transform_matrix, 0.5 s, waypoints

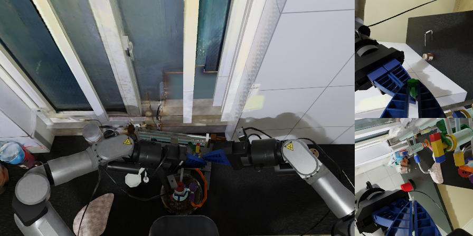R 364 -111 384, 12 88 -47, -36 -40 -84, 2. L 344 -96 388, -7 -94 -35, -19 35 -92, 10. Camera 45 -24 1316, 45 1 -89, -1 -100 -2
right matrix: 0.927 -0.356 0.121 0.364 -0.269 -0.402 0.875 -0.111 -0.262 -0.844 -0.468 0.384; gripper: 0.002
left matrix: -0.980 -0.185 -0.069 0.344 -0.001 0.353 -0.936 -0.096 0.198 -0.917 -0.346 0.388; gripper: 0.010

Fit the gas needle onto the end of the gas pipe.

right matrix: 0.927 -0.356 0.122 0.364 -0.269 -0.400 0.876 -0.111 -0.263 -0.845 -0.467 0.384; gripper: 0.018
left matrix: -0.980 -0.186 -0.069 0.344 -0.001 0.353 -0.936 -0.096 0.198 -0.917 -0.346 0.388; gripper: 0.000
